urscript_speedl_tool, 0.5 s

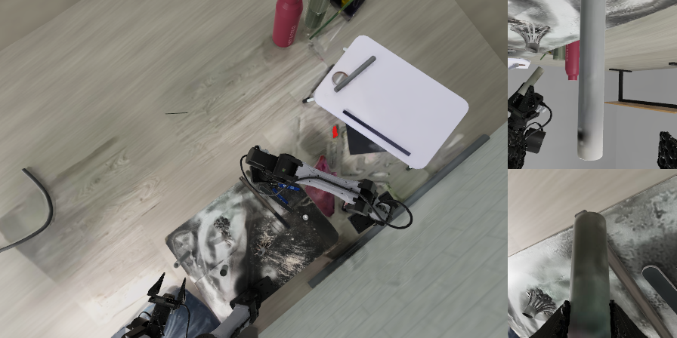R 5 950 33, -39 90 -19, 91 41 6, 24. L -295 923 -336, 22 45 87, -97 1 24, 78. Camera 1330, 0 100 7, 100 0 0

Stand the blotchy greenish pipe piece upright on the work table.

speedl(in_tool([-0.239, 0.029, 0.087, -0.36, -0.44, 0.53]), a=5) # right
rq_move(255) # right
speedl(in_tool([0.000, 0.000, 0.000, 0.00, 0.00, 0.00]), a=5) # left
rq_move(43) # left
